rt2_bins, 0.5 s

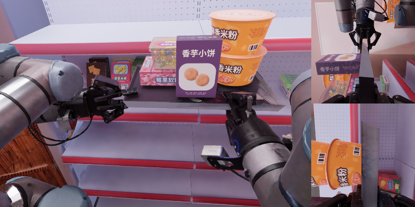R 174 -109 525, 99 14 3, 3 1 -100, 24. L 190 124 525, 23 -97 1, 4 -1 -100, 23. Camera -246 13 790, 83 11 -55, 10 -99 -5

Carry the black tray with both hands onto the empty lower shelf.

0 127 127 104 128 128 118 254 128 128 104 128 127 123 255
